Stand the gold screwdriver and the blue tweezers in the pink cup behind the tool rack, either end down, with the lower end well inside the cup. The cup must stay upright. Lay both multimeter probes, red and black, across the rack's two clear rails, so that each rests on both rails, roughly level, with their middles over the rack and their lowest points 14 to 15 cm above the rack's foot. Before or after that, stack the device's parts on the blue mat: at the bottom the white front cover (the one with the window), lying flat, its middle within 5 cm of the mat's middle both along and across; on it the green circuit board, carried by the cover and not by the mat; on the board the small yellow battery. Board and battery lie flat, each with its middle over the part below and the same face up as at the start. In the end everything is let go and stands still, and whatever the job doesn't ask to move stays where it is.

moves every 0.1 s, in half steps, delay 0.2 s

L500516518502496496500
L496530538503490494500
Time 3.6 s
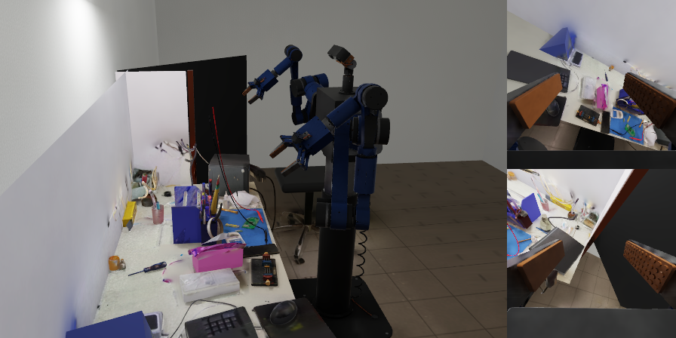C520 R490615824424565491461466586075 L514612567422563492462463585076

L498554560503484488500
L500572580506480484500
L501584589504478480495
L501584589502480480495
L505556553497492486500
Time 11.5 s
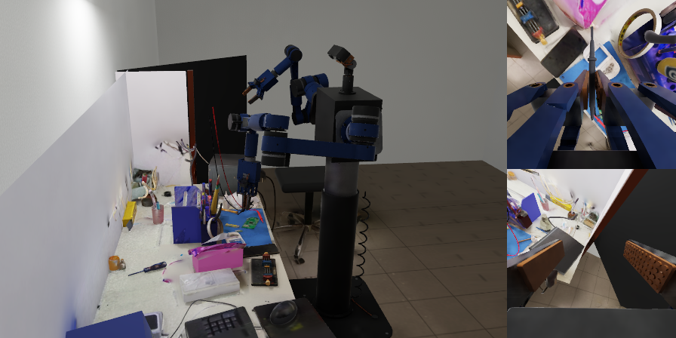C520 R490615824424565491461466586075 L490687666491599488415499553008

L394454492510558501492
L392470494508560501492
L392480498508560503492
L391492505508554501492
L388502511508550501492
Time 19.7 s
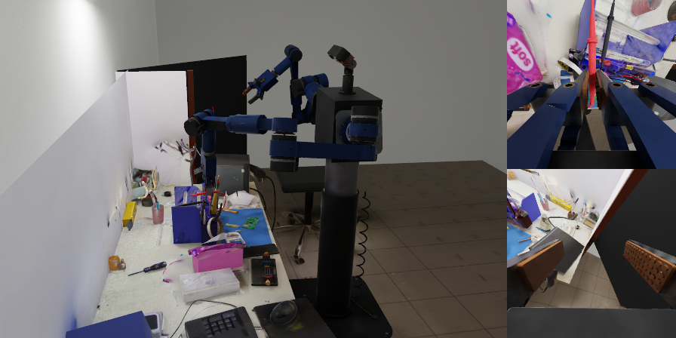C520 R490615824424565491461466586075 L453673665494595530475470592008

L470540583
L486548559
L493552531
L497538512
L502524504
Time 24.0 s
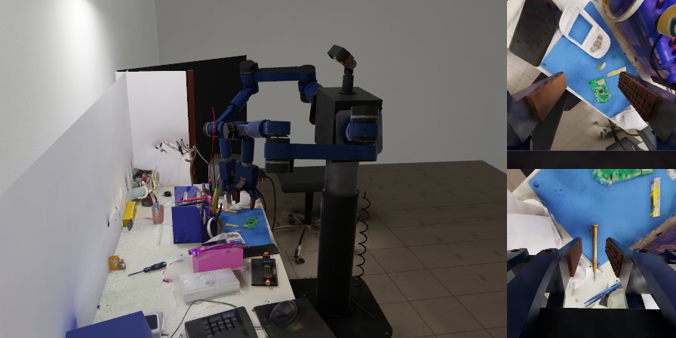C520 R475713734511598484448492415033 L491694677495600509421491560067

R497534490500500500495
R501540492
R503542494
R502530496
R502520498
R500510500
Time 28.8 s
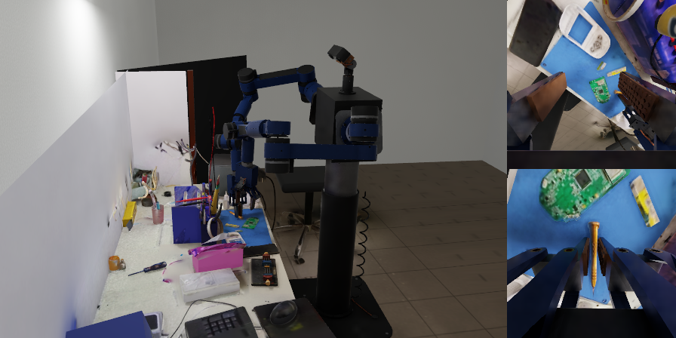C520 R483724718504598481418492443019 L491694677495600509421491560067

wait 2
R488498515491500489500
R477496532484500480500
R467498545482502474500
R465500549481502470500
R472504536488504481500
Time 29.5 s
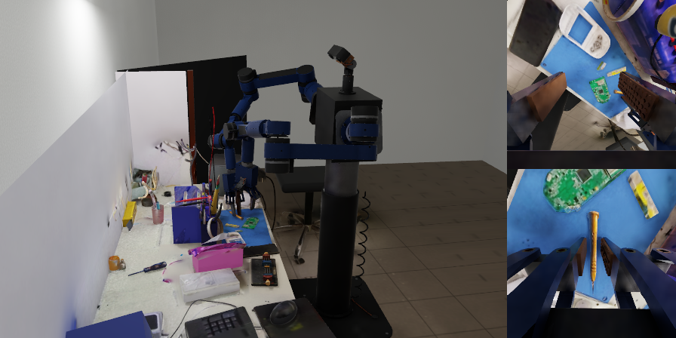C520 R480723723517594471419496441019 L491694677495600509421491560067

R482508520495502493500
R495502508498500498481
R500500504500502500481
R500500500500500500492
R500500500500500500493
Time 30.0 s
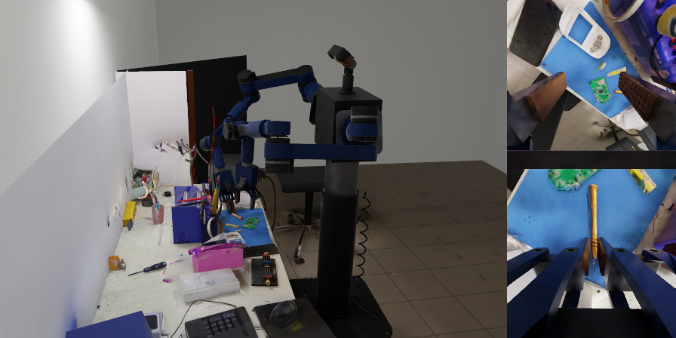C520 R476724729524591465418500443009 L491694677495600509421491560067

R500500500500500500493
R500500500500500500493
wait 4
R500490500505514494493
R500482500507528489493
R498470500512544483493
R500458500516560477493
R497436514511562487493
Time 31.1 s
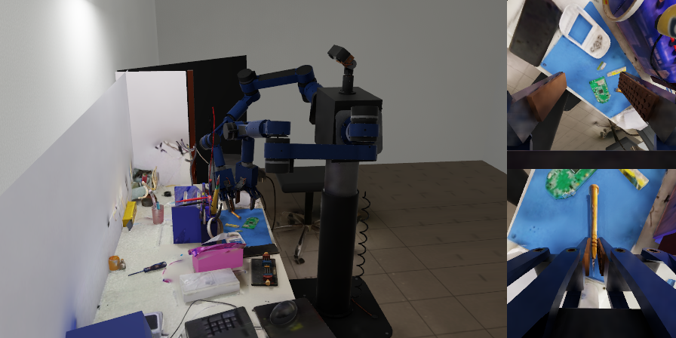C520 R476722729525591465410508458009 L491694677495600509421491560067

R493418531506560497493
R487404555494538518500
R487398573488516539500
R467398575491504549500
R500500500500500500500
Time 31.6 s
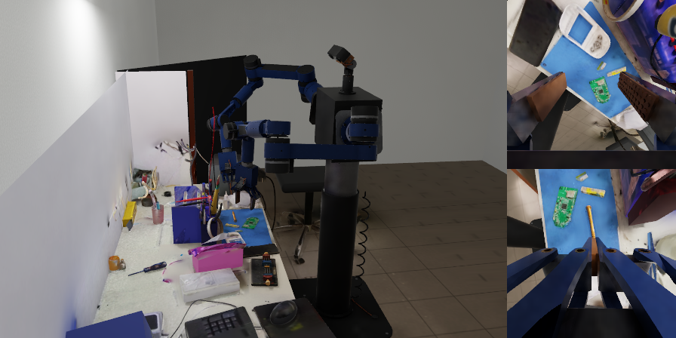C520 R475701736506591459401509505000 L491694677495600509421491560067

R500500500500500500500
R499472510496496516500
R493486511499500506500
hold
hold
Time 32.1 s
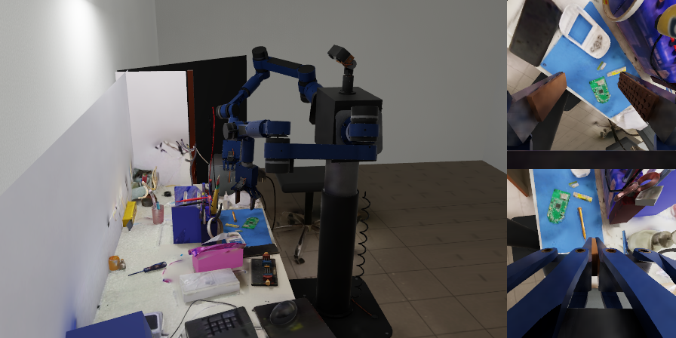C520 R473693742493590456400495505000 L491694677495600509421491560067

hold
R503516490500496498514
R506532478502492498508
R512554463502488496516
R517570449503482494510
R519576452503484492516
R516574455501486494511
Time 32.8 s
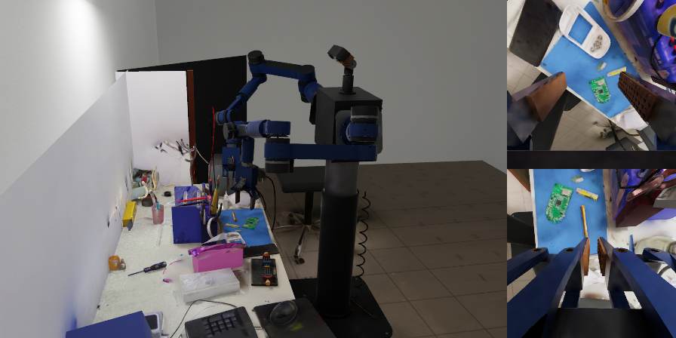C520 R474703735499591458400497495016 L491694677495600509421491560067

R511558473500492496506
R507542489
R503522494
R502506498
hold
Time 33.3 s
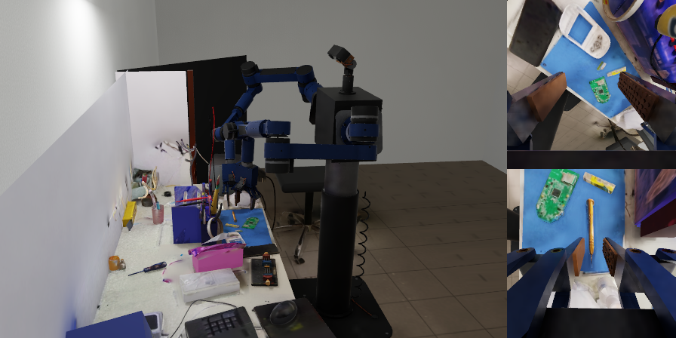C520 R477717729505591458401500489025 L491694677495600509421491560067

hold
R500512498
R500526496500498500500
R502530496
R502530496
R502522496
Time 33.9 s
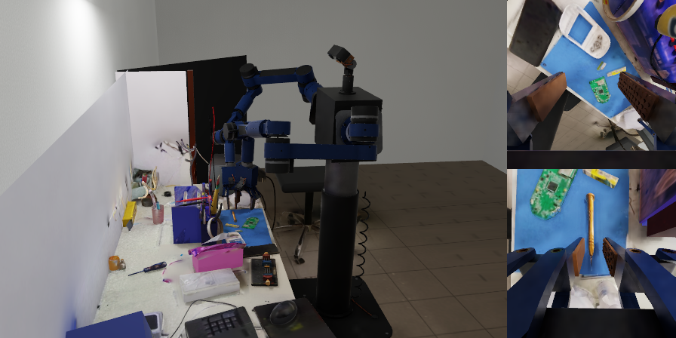C520 R477720728505591458401500488025 L491694677495600509421491560067

R502516498
R500508500500500500475
R502502500500500500475
R500498502500500500487
R500496502500500500492
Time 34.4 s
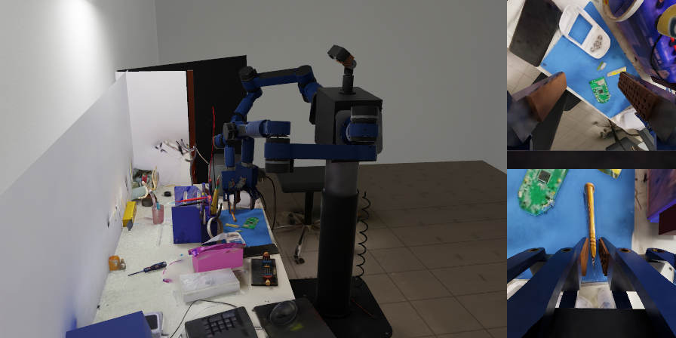C520 R476724728505591458401500488011 L491694677495600509421491560067

R500498500500500500492
R500500500500500500492
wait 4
R500476500501510494493
R500452500501522490493
R494424516498528498493
R491404533495528506493
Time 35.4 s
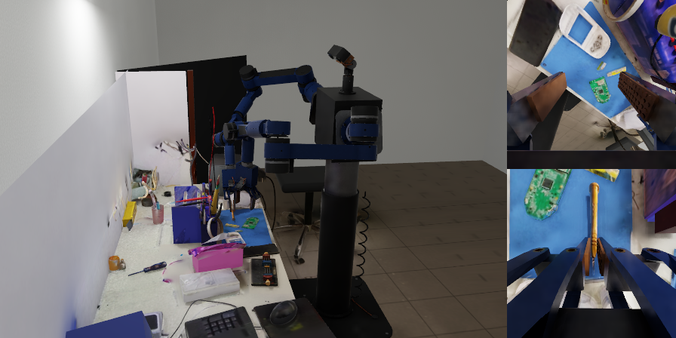C520 R477721728505591458400503494009 L491694677495600509421491560067

R482398559492518521493
R481398574491508535492
R462404577494500544493
R445406571497494550493
R414422554509484557493
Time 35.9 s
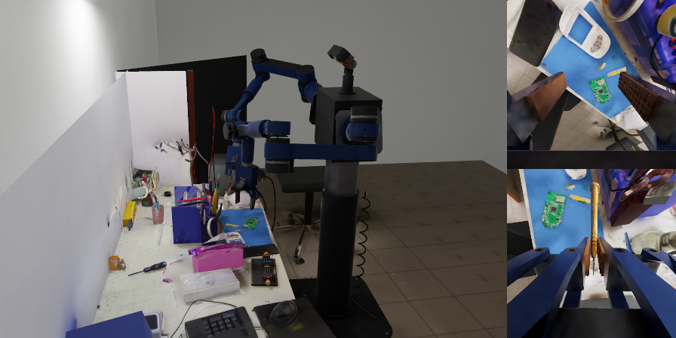C520 R474696741483586453402486511009 L491694677495600509421491560067

R396440538518476560493
R386452519522470562493
R381464508526466561493
R381470503528466561493
R381472501528466561493
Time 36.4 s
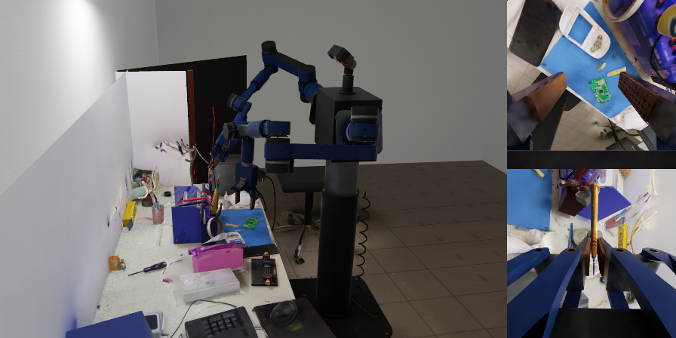C520 R447678752447572455425436485009 L491694677495600509421491560067

R397482486535464558493
R408492475539464556493
R426504455543464554493
R443518442547468553493
R461528424549470551493
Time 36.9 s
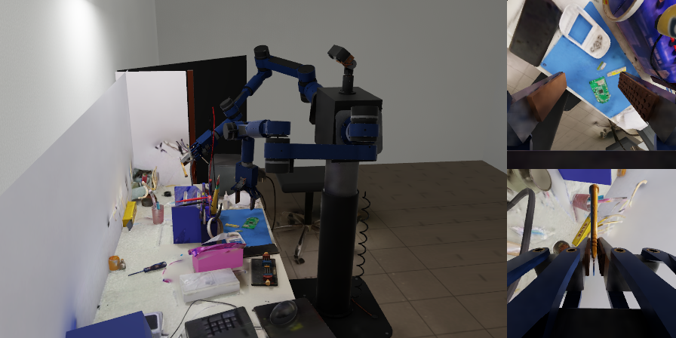C520 R414672747426549453488423438009 L491694677495600509421491560067

R472536413554470547493
R483540410550472541493
R486538416544476538493
R492528437533484529493
R496520457520490518493
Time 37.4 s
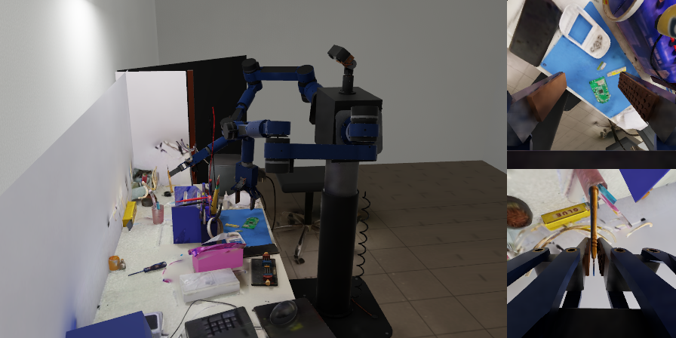C520 R406679726419537453536467413009 L491694677495600509421491560067

R498510480509494507493
R503502494
hold
hold
hold
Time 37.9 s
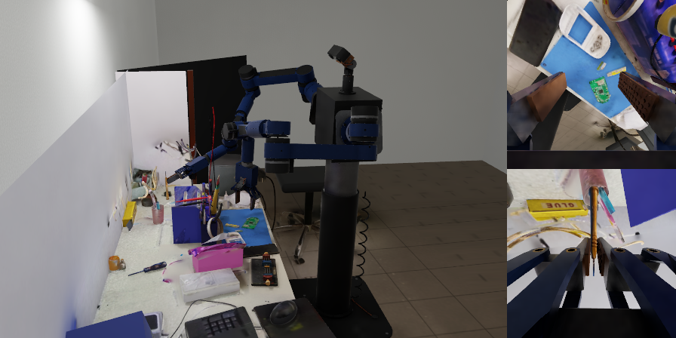C520 R405682721419535453542479412009 L491694677495600509421491560067

hold
R485502490502498500493
R470504479502494500493
R462504474500492502493
R461504472502494502493
R468518477502494500493
R476528482
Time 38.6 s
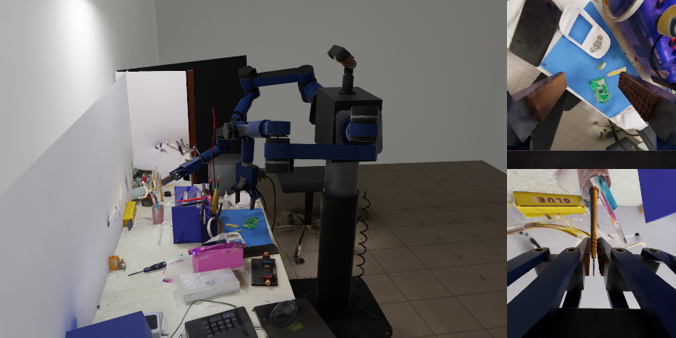C520 R399683717421535450546480413009 L491694677495600509421491560067

R487540493
R496546496
R498542498
R498536498
R500528500
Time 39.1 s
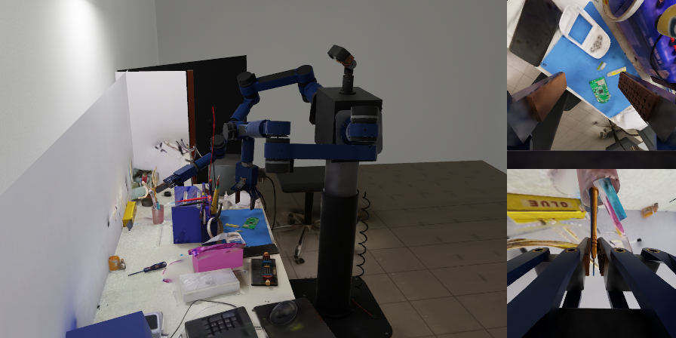C520 R393691714422535448548480414009 L491694677495600509421491560067

R500522500
R500512500502500500514
R502502498500498500510
R500498498500500500508
R500500500
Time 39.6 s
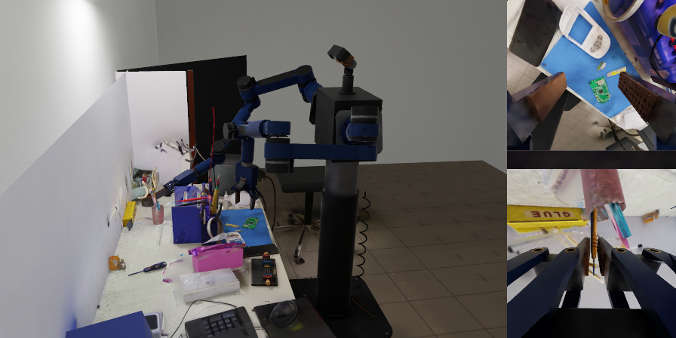C520 R393697714422535448548481414013 L491694677495600509421491560067

hold
hold
hold
R507484511
R516466522
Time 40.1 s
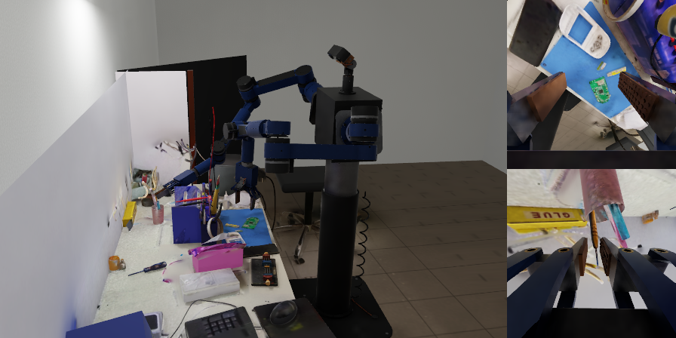C520 R393697714422535448548481414017 L491694677495600509421491560067

R525454537498502496500
R532448543497506494500
R555460552490520481508
R581478556483530466508
R587490555482536460511
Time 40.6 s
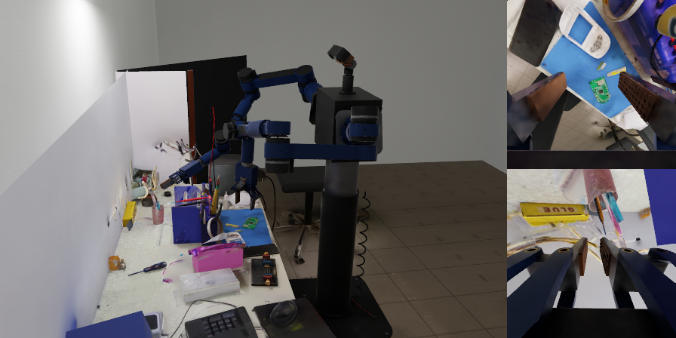C520 R403687723421540453539474412019 L491694677495600509421491560067

R583496552482540458508
R573502539480538458507
R559508534478538458500
R549514529480540458500
R544516524480540458500
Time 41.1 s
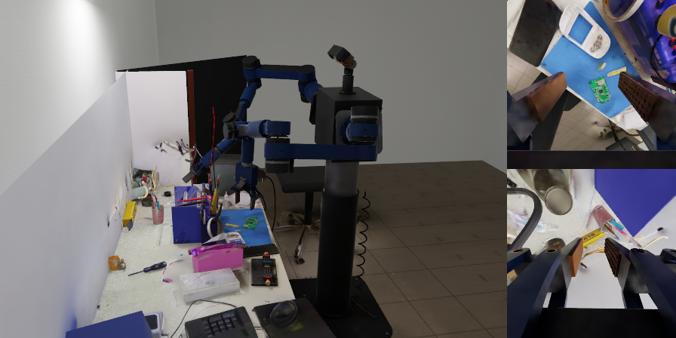C520 R423687735427561470496451413030 L491694677495600509421491560067

R544518522480538458500
R542518524480538458500
R538518522480540456500
R536520522480540456500
R532522517480540458500
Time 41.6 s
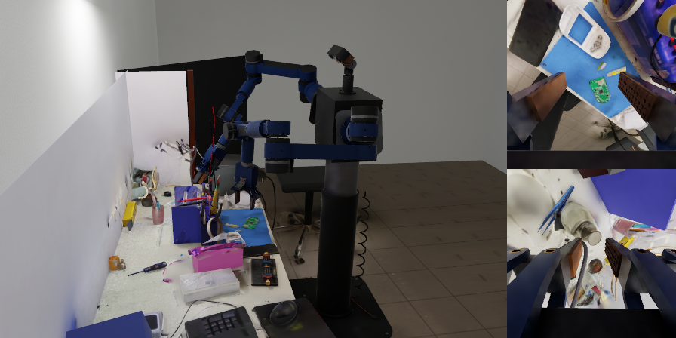C520 R437693742449583480443449435031 L491694677495600509421491560067

R530526517480540458500
R527528515480540456500
R523528514480540456500
R521530512478540456500
R519532512480540456500
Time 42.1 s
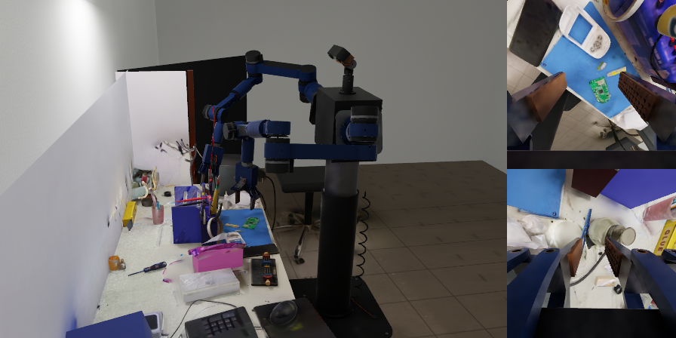C520 R445700747478595476408472474031 L491694677495600509421491560067

R501556510487530469500
R487578507490518481500
R488564503495508489500
R490546501
R496522498
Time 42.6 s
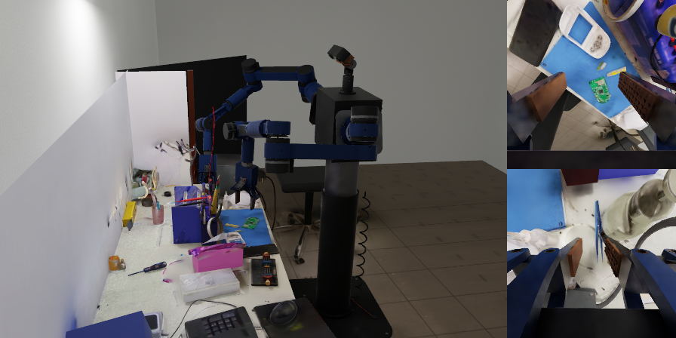C520 R446714750499594466400499502031 L491694677495600509421491560067

R502504498
hold
hold
R498514496
R495526491
R497528492
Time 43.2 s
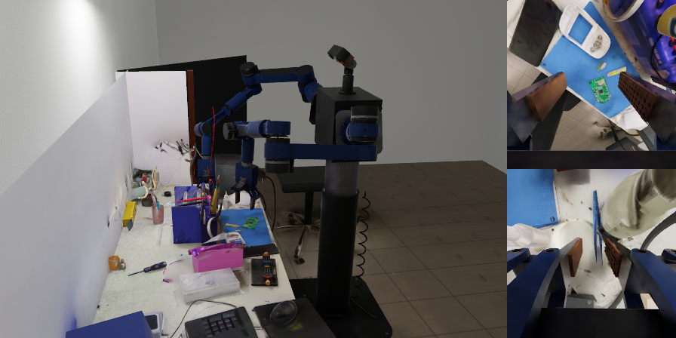C520 R445718749499594466400500503031 L491694677495600509421491560067

R497524492
R498518496
R500512498
R500506498
hold
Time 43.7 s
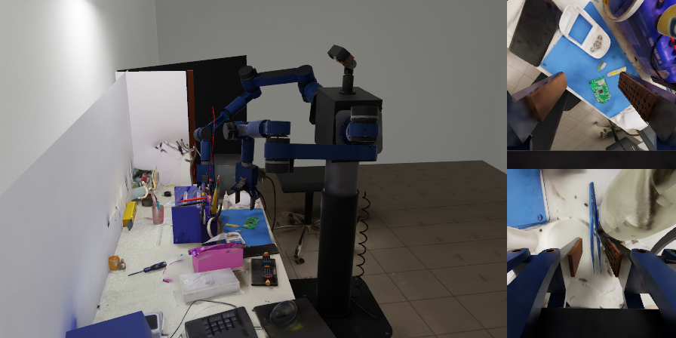C520 R444724748499594466400500503031 L491694677495600509421491560067

hold
hold
R500502500
R500504500
hold
R500504500
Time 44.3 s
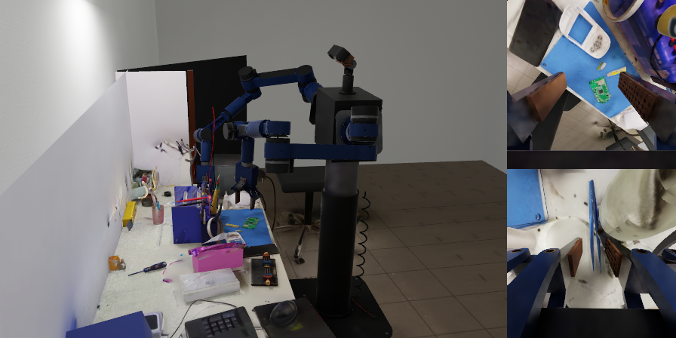C520 R444725748499594466400500503031 L491694677495600509421491560067

R500504500
hold
R500504500
R500500500
R500500500
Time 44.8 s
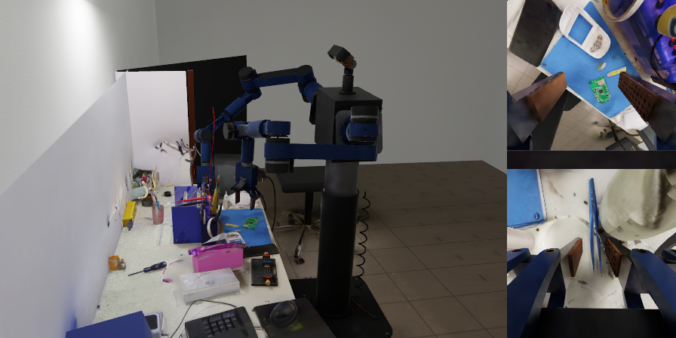C520 R444726748499594466400500503031 L491694677495600509421491560067

R500500500
R500498502
R502496502
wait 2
R498500500
hold
